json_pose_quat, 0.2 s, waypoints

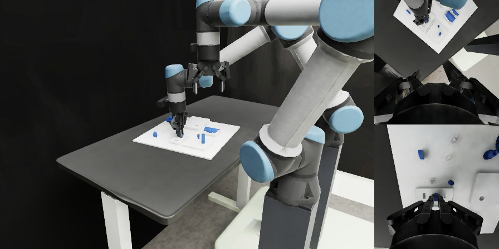R 540 140 38, -5 -6 -100, 15 -99 6, 11. L 326 254 288, -4 1 -100, -67 -74 2, 85. Camera -154 1055 527, 54 -76 -37, -81 -58 0
{"right": {"position": [0.540, 0.140, 0.038], "rotation": [0.030, 0.996, 0.075, -0.028], "gripper": 0.011}, "left": {"position": [0.326, 0.254, 0.288], "rotation": [0.004, 0.933, -0.359, -0.021], "gripper": 0.085}}

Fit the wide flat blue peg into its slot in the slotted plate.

{"right": {"position": [0.541, 0.140, 0.038], "gripper": 0.032}}
